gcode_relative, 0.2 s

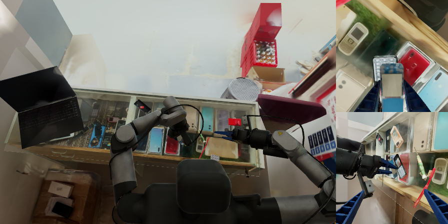R 353 -188 169, 30 80 -51, 4 -55 -84, 100. L 385 20 40, -18 -12 -98, -55 83 -1, 35. Camera 0 56 1172, 43 3 -90, 2 -100 -2

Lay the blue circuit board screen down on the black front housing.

T1 G91 G1 X0.0 Y0.0 Z0.0 A0.0 B0.0 C0.0 S101.0
T2 G91 G1 X3.1 Y-7.8 Z-10.0 A0.0 B0.0 C0.0 S23.7
